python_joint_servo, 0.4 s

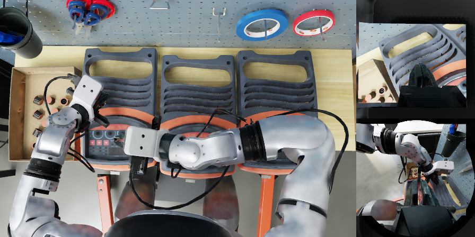R joints -79 -33 90 -26 69 12 -20, 167 132 244, 9 92 -38, 99 -10 -1, 5. L joints -13 46 -10 4 -28 35 -23, 282 206 103, 54 -32 -78, -50 -87 1, 0. Camera 153 0 855, 10 2 -99, 3 -100 -2
right.servo_j([-1.374, -0.575, 1.573, -0.451, 1.209, 0.210, -0.355])
right.gripper.move(0.005)
left.servo_j([-0.225, 0.800, -0.168, 0.066, -0.494, 0.619, -0.398])
left.gripper.move(0.000)

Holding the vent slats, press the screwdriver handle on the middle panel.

right.servo_j([-1.307, -0.846, 1.573, -0.686, 1.128, 0.157, -0.327])
right.gripper.move(0.000)
left.servo_j([-0.274, 0.749, -0.237, -0.109, -0.501, 0.769, -0.299])
